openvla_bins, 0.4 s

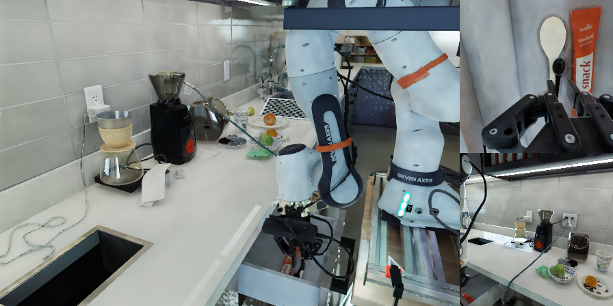R 197 316 903, 12 95 30, -87 -5 49, 23. Camera 491, 0 -93 -36

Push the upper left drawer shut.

125 47 98 128 125 126 67
